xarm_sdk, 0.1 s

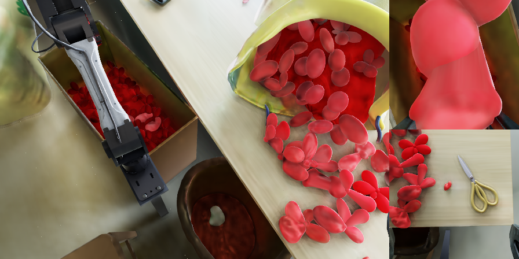R 273 -270 313, 47 1 -88, 1 -100 0, 98. L 50 761 -95, 4 35 -93, 99 -10 1, 49. Camera 6 -60 753, 22 36 -91, 86 -51 0
right.set_servo_cartesian([272.8, -270.5, 312.5, -179.9, -28.0, 0.7])
right.set_gripper_position(849)
left.set_servo_cartesian([49.5, 760.8, -95.0, 179.5, -20.9, 84.3])
left.set_gripper_position(421)

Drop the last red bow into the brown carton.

right.set_servo_cartesian([272.9, -270.5, 312.7, -179.9, -28.1, 0.7])
right.set_gripper_position(850)
left.set_servo_cartesian([46.8, 759.8, -172.3, 179.7, -18.8, 84.8])
left.set_gripper_position(377)
